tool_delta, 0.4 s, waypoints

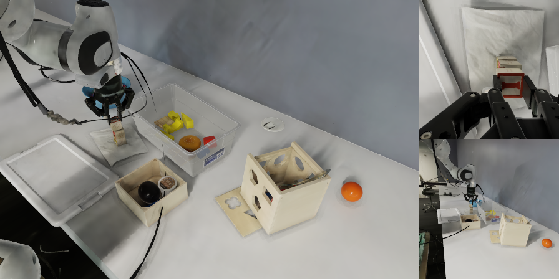R -287 554 754, -8 99 8, 86 2 51, 29. Camera 661, 0 64 76, 100 1 0

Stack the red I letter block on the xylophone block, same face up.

R507502504502499504476
